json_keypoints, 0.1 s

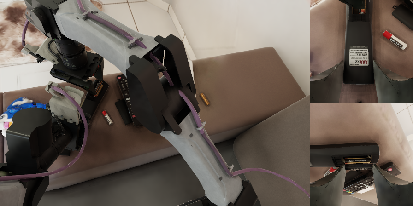R 401 -6 42, 1 -3 -100, 81 -58 3, 43. L 309 54 19, 70 -50 -51, -58 -81 0, 46. Camera 68 5 578, 39 -26 -88, -30 -94 15
{"right": {"points": [399.6, -1.9, 162.1, 375.0, 12.5, 41.3, 426.4, -24.3, 43.0]}, "left": {"points": [225.0, 114.2, 79.6, 289.8, 27.2, 18.8, 328.0, 80.5, 18.6]}}

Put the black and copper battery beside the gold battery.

{"right": {"points": [400.1, 2.6, 168.2, 382.2, 17.2, 47.8, 423.2, -11.9, 48.7]}, "left": {"points": [224.3, 115.0, 79.0, 293.3, 35.6, 16.2, 321.8, 76.4, 15.7]}}
